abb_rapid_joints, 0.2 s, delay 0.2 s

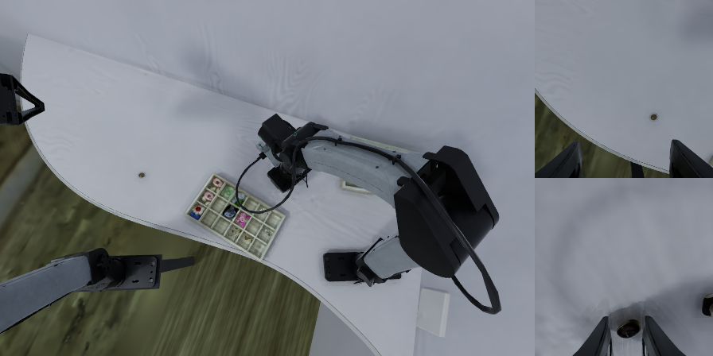R joints 39 103 60 -47 0 0, 233 -119 17, 0 0 -100, 63 -78 0, 21. L joints 12 77 98 -84 5 11, 274 352 308, 45 0 -89, -1 -100 0, 54. Camera 43 -16 668, 29 -8 -95, -2 -100 7
T_ROB_R: MoveAbsJ [39.1,103.2,60.3,-46.8,-0.3,0.1], vmax, fine, tool0;
T_ROB_R: g_MoveTo 21.5;
T_ROB_L: MoveAbsJ [11.7,76.8,97.5,-84.2,5.3,11.0], vmax, fine, tool0;
T_ROB_L: g_MoveTo 54.1;

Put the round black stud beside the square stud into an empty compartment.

T_ROB_R: MoveAbsJ [38.9,103.8,59.5,-46.3,-0.2,0.1], vmax, fine, tool0;
T_ROB_R: g_MoveTo 12.0;
T_ROB_L: g_MoveTo 54.2;
